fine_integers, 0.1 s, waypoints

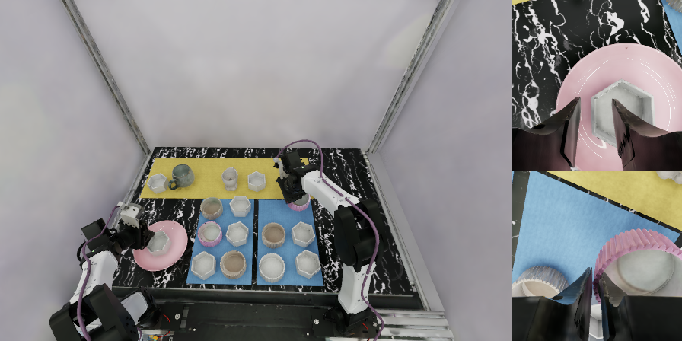R 396 -146 100, 39 17 -91, 40 -92 0, 7. L 255 377 86, 81 -23 -54, -26 -96 1, 31. Camera -121 -54 885, 65 4 -76, 4 -100 -2
39583,-14619,9952,-29171,-6132,-6458,702,25480,37656,8642,26233,-3467,14252,3082

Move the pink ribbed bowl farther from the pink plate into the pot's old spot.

39489,-16251,4677,-29606,-5640,-5846,0,25441,37595,8628,26186,-3459,14307,3142
